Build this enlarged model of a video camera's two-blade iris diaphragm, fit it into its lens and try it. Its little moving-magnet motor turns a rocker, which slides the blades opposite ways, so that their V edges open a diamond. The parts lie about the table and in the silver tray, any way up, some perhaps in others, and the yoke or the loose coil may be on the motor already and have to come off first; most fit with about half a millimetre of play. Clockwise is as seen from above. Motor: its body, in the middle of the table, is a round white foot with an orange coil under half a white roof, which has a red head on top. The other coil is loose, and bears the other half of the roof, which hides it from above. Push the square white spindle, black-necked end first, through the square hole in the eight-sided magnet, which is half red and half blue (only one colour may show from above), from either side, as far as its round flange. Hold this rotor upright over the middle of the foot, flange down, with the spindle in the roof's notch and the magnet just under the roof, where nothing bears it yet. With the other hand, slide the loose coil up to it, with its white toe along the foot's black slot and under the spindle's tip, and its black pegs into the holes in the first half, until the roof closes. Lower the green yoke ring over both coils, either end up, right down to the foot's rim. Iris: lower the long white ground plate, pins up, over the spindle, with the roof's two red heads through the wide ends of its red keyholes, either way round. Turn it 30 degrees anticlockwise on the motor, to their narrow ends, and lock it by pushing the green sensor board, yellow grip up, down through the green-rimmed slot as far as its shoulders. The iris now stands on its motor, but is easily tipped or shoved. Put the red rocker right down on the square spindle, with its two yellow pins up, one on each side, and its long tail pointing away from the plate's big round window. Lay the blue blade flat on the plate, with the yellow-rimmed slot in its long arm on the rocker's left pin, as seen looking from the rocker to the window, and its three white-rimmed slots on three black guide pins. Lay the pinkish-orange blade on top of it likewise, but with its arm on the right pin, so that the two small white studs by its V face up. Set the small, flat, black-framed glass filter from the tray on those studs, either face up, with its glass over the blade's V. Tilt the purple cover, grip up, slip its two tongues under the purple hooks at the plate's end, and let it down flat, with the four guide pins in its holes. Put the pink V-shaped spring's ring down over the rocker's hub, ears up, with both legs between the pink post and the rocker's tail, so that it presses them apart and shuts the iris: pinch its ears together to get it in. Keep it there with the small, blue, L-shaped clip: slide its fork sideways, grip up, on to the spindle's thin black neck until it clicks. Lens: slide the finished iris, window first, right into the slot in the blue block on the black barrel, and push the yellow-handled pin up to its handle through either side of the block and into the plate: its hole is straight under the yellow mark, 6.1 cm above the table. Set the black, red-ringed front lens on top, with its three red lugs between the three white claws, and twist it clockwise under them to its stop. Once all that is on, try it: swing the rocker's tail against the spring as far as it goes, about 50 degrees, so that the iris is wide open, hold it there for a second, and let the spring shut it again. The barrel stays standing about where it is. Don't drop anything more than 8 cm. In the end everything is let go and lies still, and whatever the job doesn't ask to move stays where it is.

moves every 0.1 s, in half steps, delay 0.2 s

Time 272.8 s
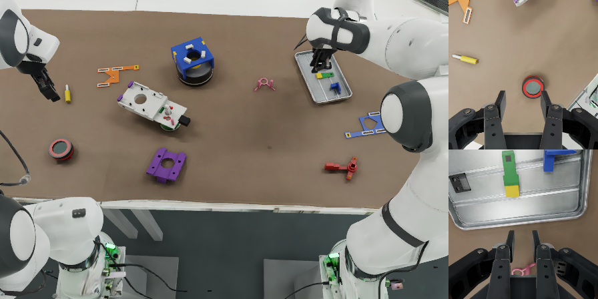C564 R583740444490599504510505401025e600629331 L387701386500600500551500414048e409623269

R566524530496494487500
R559524526496494487500
R557524523496494487500
R554522520496494487500
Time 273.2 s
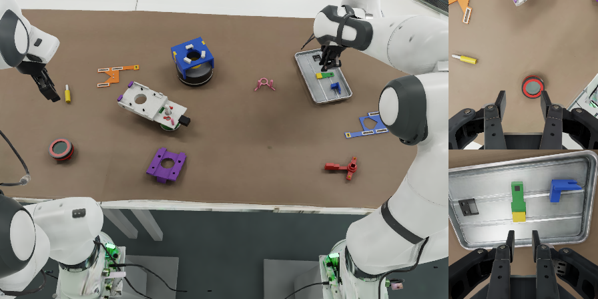C564 R592743448493600503513504401025e601631335 L387701386500600500551500414048e409623269

R545518517497494489500
R538518513497496489500
R535520510499496490500
R532520510499496490500
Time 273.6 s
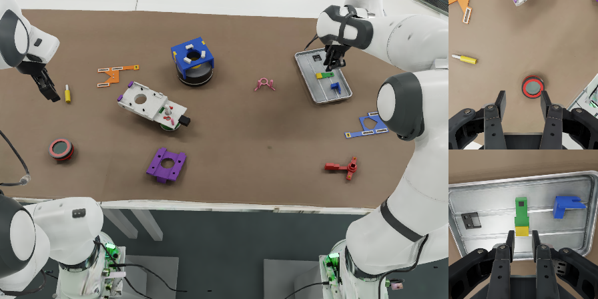C564 R596745450495600502515503401025e602633338 L387701386500600500551500414048e409623269

R532522510499496490500
R532522513499496490500
R534522514499496490500
R531518514499496490500
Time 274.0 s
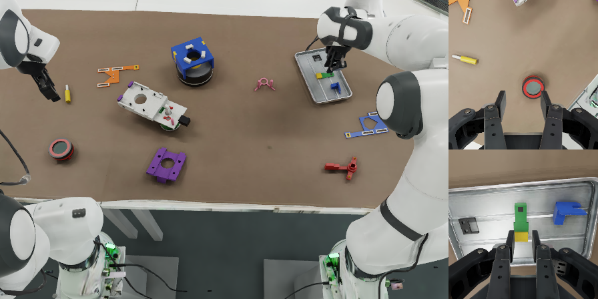C564 R597747450496600501516502401025e602634339 L387701386500600500551500414048e409623269

R528514514501498490500
R525510511500498492500
R524506510500498492500
R524506510500498492500
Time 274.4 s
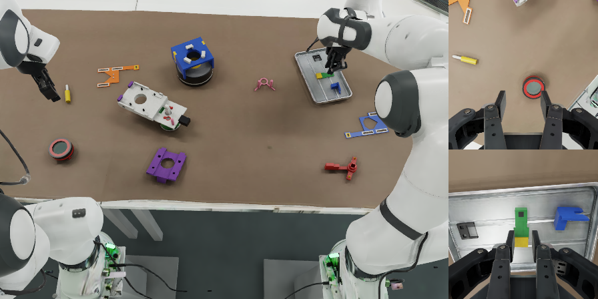C564 R598749450496600500517501401025e602635341 L387701387500600500551500414048e409623269

R524506510500498492500
R520506509501500493500
R513506507
R504504504
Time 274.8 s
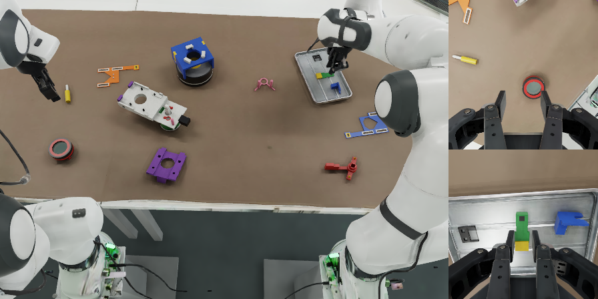C564 R600749451499600500518501402025e602635341 L387701387500600500551500414048e409623269

hold
hold
hold
hold
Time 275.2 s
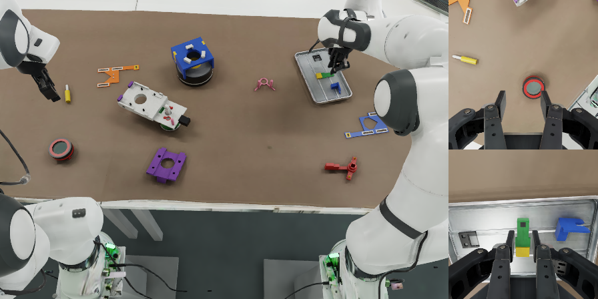C564 R602750452500600500519500402025e602636342 L387701387500600500551500414048e409623269

hold
R497498497
R497498497
R497498497
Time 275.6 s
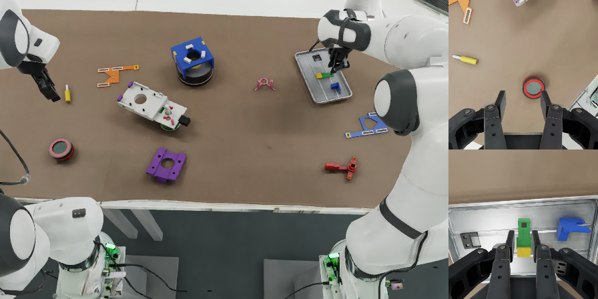C564 R602750452500600501517501402025e602636342 L387701387500600500551500414048e409623269

R497498497
R497498497
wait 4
R500510497500500500517
R500520497500500500517
R500524497500500500515
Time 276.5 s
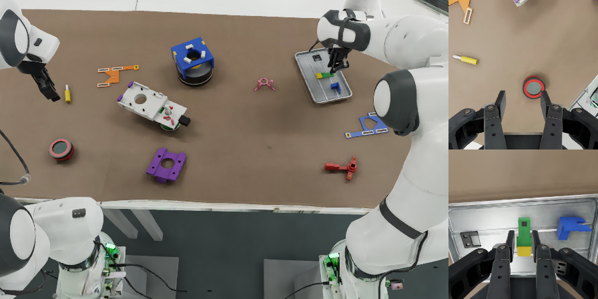C564 R601750452500600501517501402026e602636342 L387701387500600500551500414048e409623269

R500530497
R499532499
R499532499
R500526500
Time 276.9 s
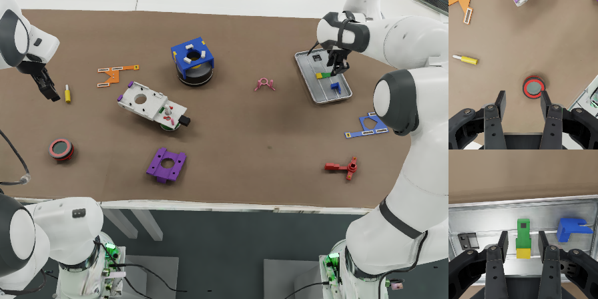C564 R601752452500600501517501402042e602636342 L387701387500600500551500414048e409623269

R500524500
R500524500
R500524500
R500522500
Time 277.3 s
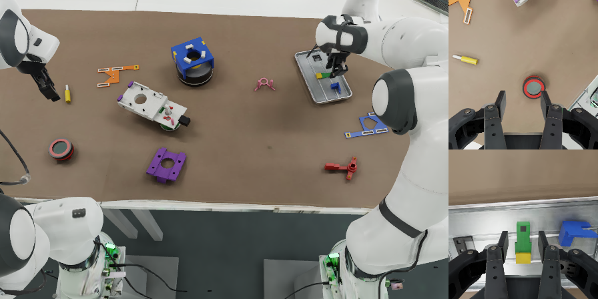C564 R601754452500600501517501402041e602637343 L387701387500600500551500414048e409623269

R500518500
R499514499
R499510499
R499510499
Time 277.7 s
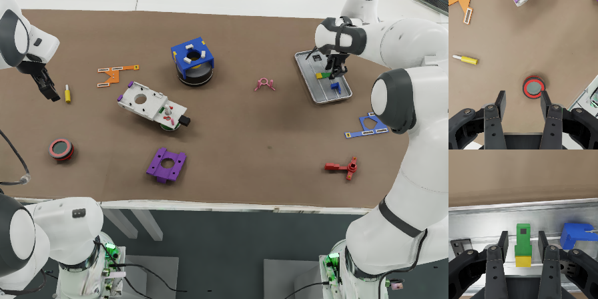C564 R602756452501600501517501402041e602638344 L387701387500600500551500414048e409623269

R500508500
R500506500
R499504501
hold
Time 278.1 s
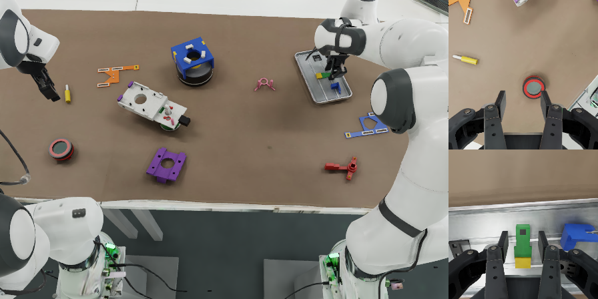C564 R601757452501600501517501402041e602638344 L387701387500600500551500414048e409623269

hold
hold
R500498500499500501460
R500498500499500501460
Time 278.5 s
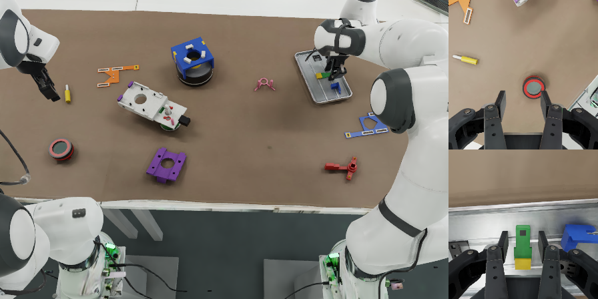C564 R601757452501600501517501402041e602638344 L387701387500600500551500414048e409623269

R500498500499500501460
R500498500499500501476
R500498500499500501483
R500498500499500501483
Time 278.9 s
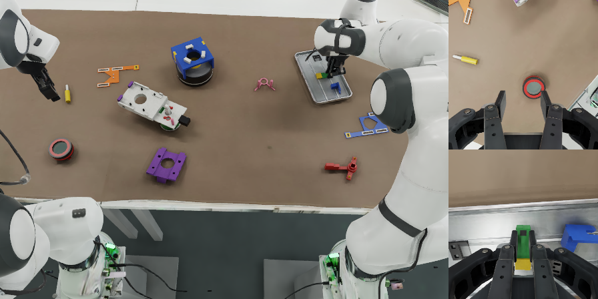C564 R601757452501600501517501402017e602638344 L387701387500600500551500414048e409623269

R500498500499500501483
hold
hold
hold
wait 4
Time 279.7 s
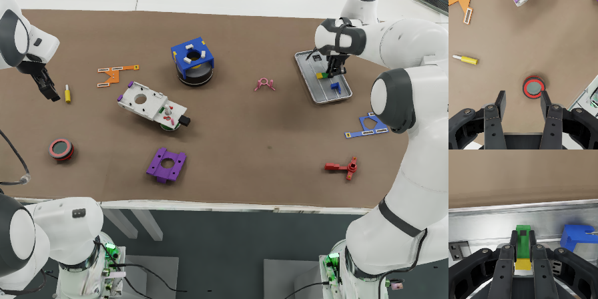C564 R602757452500600500517500401017e602638344 L387701387500600500551500414048e409623269

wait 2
R499484501
R499464501
R480442494500502508490
R462426484500504517490
R466434480500502514490
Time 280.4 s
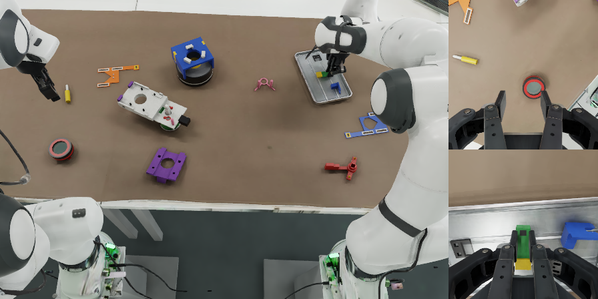C564 R601755452500600500517500401017e602638344 L387701387500600500551500414048e409623269

R453442470499504518490
R439452462500504523490
R424460455499506527490
R444472457499504521490
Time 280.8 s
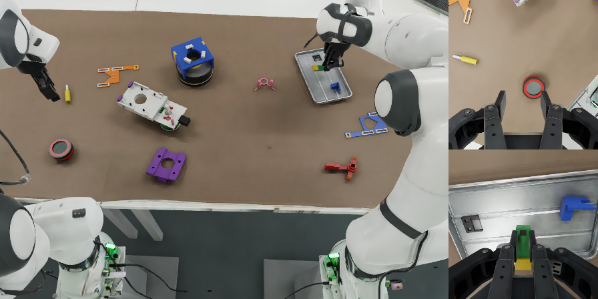C564 R594747452490600500513501401017e603635341 L387701387500600500551500414048e409623269

R442478450497504520490
R437480447497504523490
R424480443497506525490
R444484449499504518490
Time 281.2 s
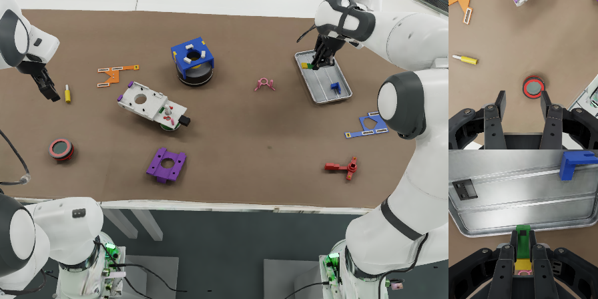C564 R583744449477597499510501400017e603634339 L387701387500600500551500414048e409623269

R442484448499504518490 L516506504500502494500
R438486446499506521490 L532510510499504490500
R427488443497508525490 L547514516499504484500
R448492450499506518490 L542514514497504486500
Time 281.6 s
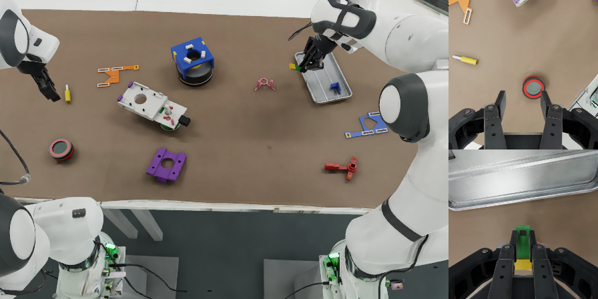C564 R571742445465594497507500400017e602632337 L387701387501600500551499414048e409623269

R446494452499506518490 L552518521497506483500
R441494452500506520490 L564522527496508479500
R429494449499508524490 L575524533497510475500
R449496455500506517490 L561520530497508480500
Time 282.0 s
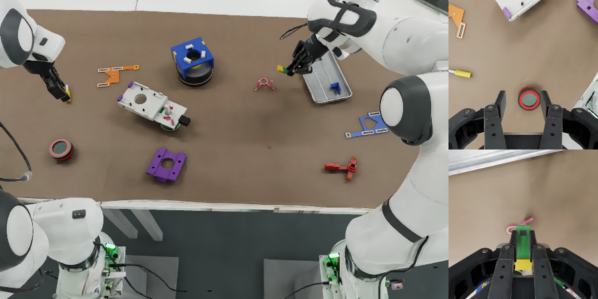C564 R559741440452588496504497400017e602631336 L394703388508600499548495413048e408622271

R449500455499506516490 L562522531497506477500
R445500453499508518490 L569522536499506476500
R434500450499508521490 L578526538499508473500
R452502457500508514490 L562522534500506480500
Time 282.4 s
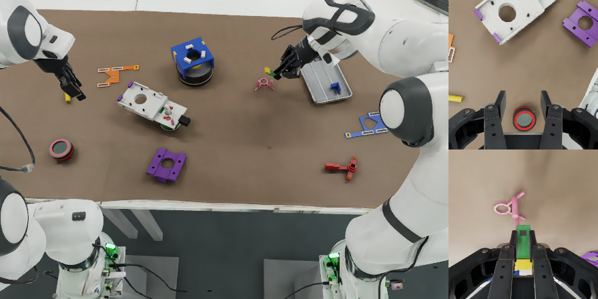C564 R547740436441581494502494400017e601631335 L404706391520598496543487411048e406620276

R452506457499508516490 L562524537501506479500
R446504455497508517490 L569524538501508476500
R436506453497508520490 L578526541501508473500
R453510459497506514490 L561524536501506479500
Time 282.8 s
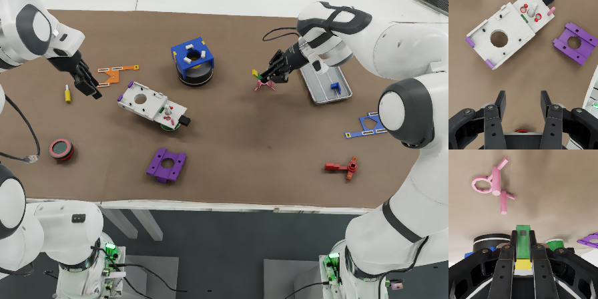C564 R535740431431572494499491400017e600631335 L415709394531595493538481409048e404619282

R451514459497506514490 L562526537501506479500
R445516462497508517490 L566526538501506476500
R434520459494508520490 L578528541501506473500
R451524465496506516490 L561526536501504479500
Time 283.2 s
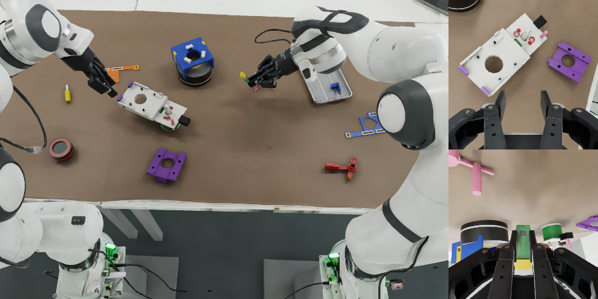C564 R524738427422563494498488401017e599631335 L425712398542590491531476408048e403618289

R448526464494506514490 L562528537501504479500
R442526464494506517490 L566528538503504477500
R431526462493506521490 L576530540503506475500
R448526464494504514490 L559528534503504480500
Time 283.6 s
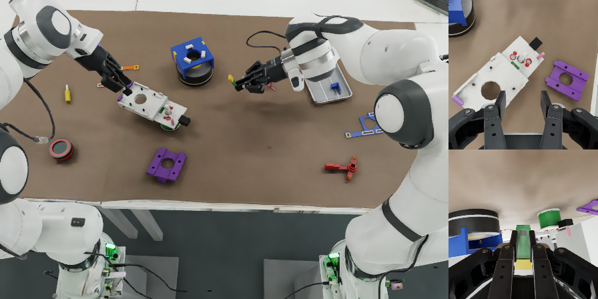C564 R513738422415552494497484401017e598632336 L435715402553584489524473407048e403618296

R445526462493502516490 L564530536503504480500
R439524462493502518490 L568532537503504477500
R427522457491502523490 L579534540503504475500
R445522464493502516490 L561530533501502482500
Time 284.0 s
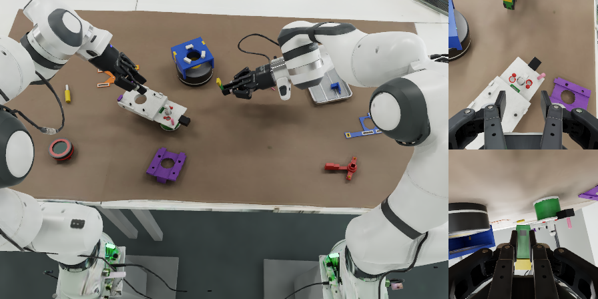C564 R502739419409542494497479402017e597634339 L445718405563577488517471406048e403619303

R449524466493500513490 L564534533503502480500
R451520470494502514490 L569536533503502477500
R446518472494502514490 L576536531504504476500
R460520477497500508490 L557532523503502483500
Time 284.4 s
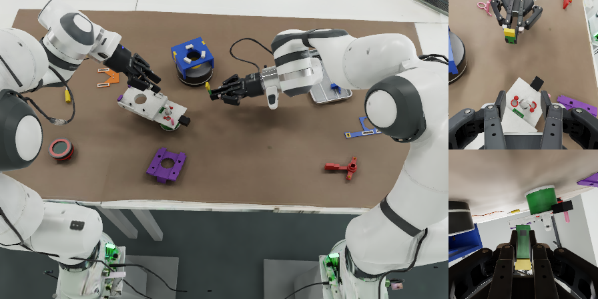C564 R493740414405531494498475403017e595637343 L456721409572568486510470405048e404620312

R465522479496498507490 L551532520501502487500
R468518482497500506490 L547528519501500487500
R469518483497500506490 L545524514501500487500
R470520482497500506490 L542524511503500489500
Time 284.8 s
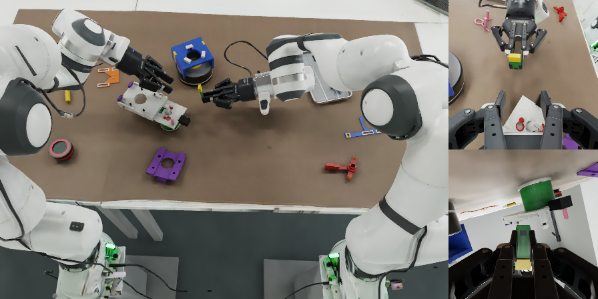C564 R486739412403524494499472404017e594639345 L464725411578560485505470405048e405622319

R480520483 L531520509501500493500
R489520486 L527518507501500493500
R494520489 L524516507
R497520489 L524518504500500494500
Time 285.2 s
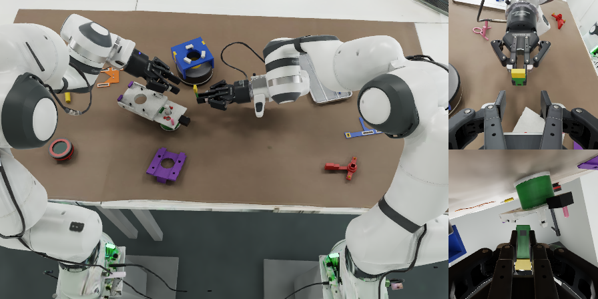C564 R482739411402520494500471404017e594641347 L469727412582556485502471404048e406623323

R497520489 L525518503500500494500
R497518489 L525520503500500494500
R500516492 L524518501500500494500
R503512497 L518516501
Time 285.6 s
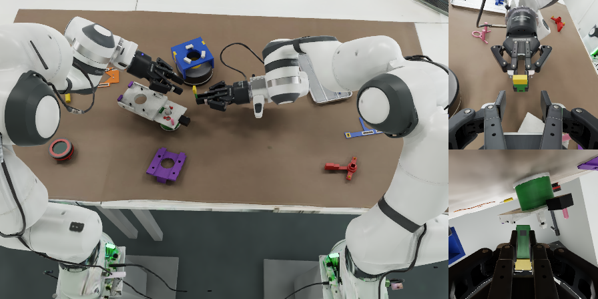C564 R482740410402519494500471404017e594642347 L472728413583553485501471404048e407624324

R506508500 L513512501
R506504500 L510510501
R503502500 L508508503
L507508501
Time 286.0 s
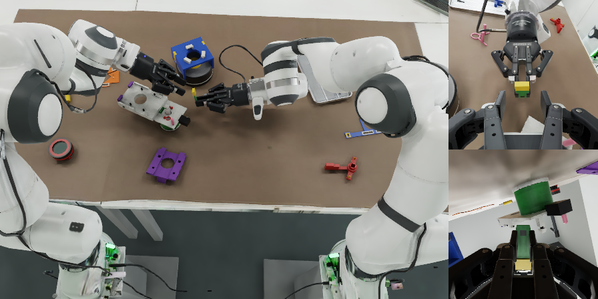C564 R482742409402520494500471404017e593642348 L473729413584552485500472404048e407625326

L504506501
R501498499 L503506503
R503496497 L500504503
R503496497 L499502504
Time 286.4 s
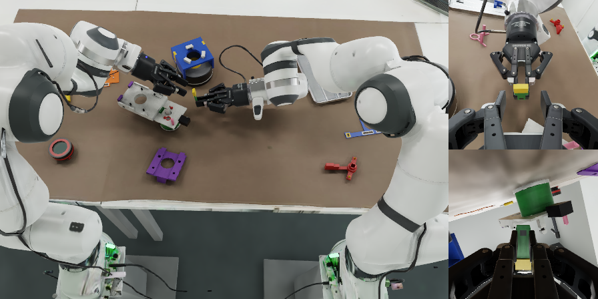C564 R482742410402520494500471404017e593642347 L474729413584551484500471404048e407625327

R503496497
R503496497
R503496497
R503496497
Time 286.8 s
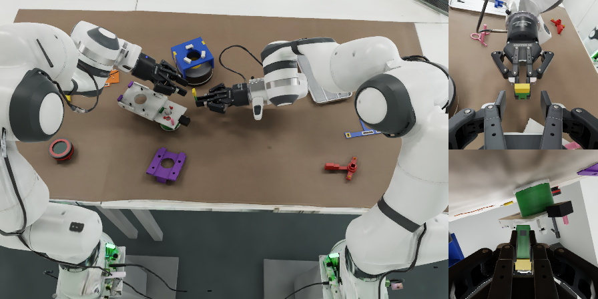C564 R482742410402520494500471404017e593642347 L474730413584551485500471404048e407625327

R503496497
R503498497
hold
hold
hold
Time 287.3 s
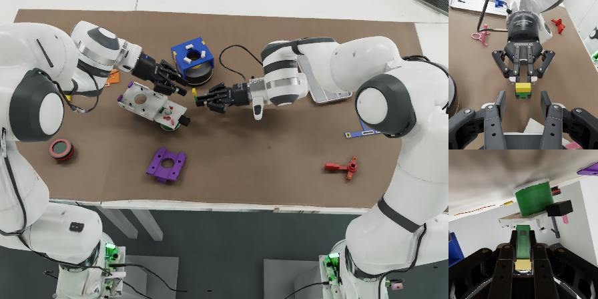C564 R482742409402521494500471404017e593642347 L474730413584552485500471404048e407625327

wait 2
L508506497
L518510496
L518510496
L521514496499502501500
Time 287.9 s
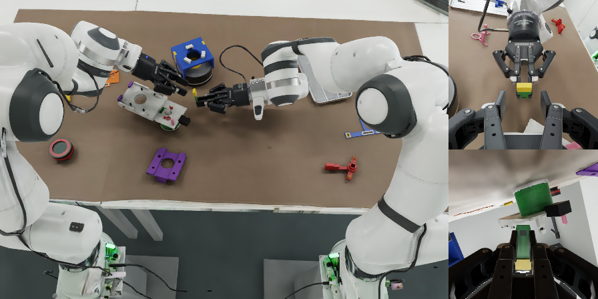C564 R482742409402521494500471404017e593642347 L475730413584552485500471404048e407625327

L520516494
L520516497
L521514499
L521514499
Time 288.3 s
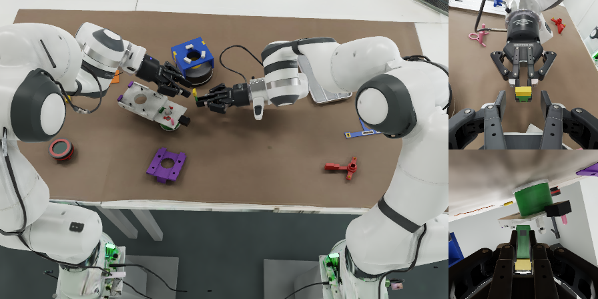C564 R482742409402521494500471404017e593642347 L477731413584552484500471404048e408625328

L517510500
L516510501
L514510500
L513508501
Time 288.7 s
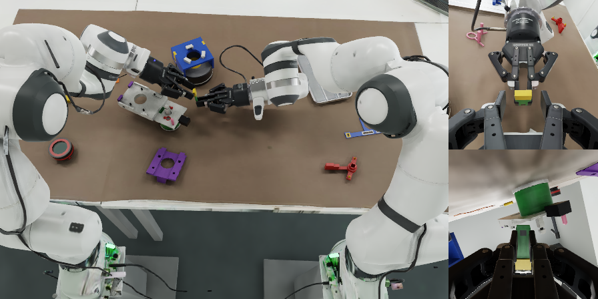C564 R482742409402521494500471404017e593642347 L480733412584552484500471404048e409626328

L510508501
L507506501
L506504503
L506504503
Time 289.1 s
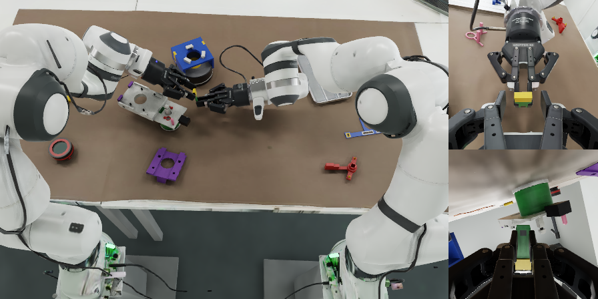C564 R482742409402521494500471404017e593642347 L481734412584552484500471404048e409626329

L506504503
L504504501
hold
hold
hold
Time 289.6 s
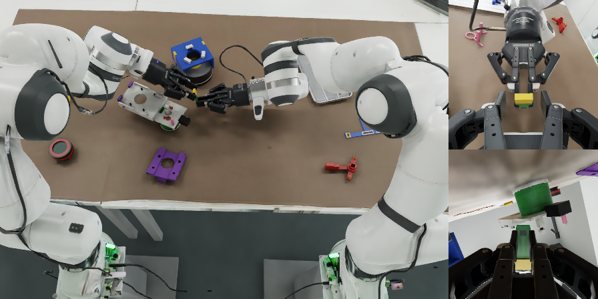C564 R482742409402521494500471404017e593642347 L482734412584552484500471404048e409626329

L496498501
L496498501
hold
hold
hold
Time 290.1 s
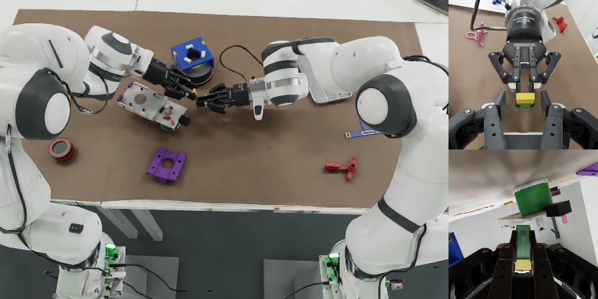C564 R482742409402521494500471404017e593642347 L482734412584552484500471404048e409626329

hold
hold
L500498497500502500460
L500498497500502500460
L500498497500502500460
